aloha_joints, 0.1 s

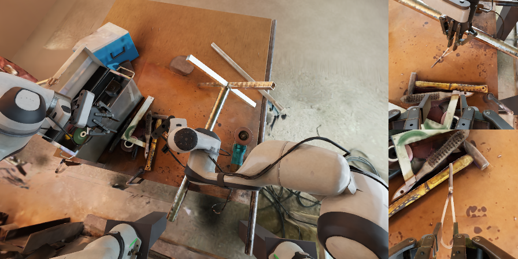R joints 11 44 43 -100 -50 148 28, 473 197 132, 22 29 -93, 79 -61 0, 20. L joints 17 -5 1 -128 -33 108 123, 478 409 296, 1 -55 -84, -100 0 -1, 47. Camera 266 43 934, 33 5 -94, 9 -100 -3
[0.302, -0.095, 0.023, -2.235, -0.567, 1.892, 2.147, 0.54, 0.201, 0.776, 0.757, -1.745, -0.876, 2.583, 0.494, 0.23]

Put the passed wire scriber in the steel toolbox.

[0.276, -0.111, -0.024, -2.306, -0.601, 1.962, 2.139, 0.54, 0.050, 0.753, 0.908, -1.805, -0.781, 2.545, 0.173, 0.00]
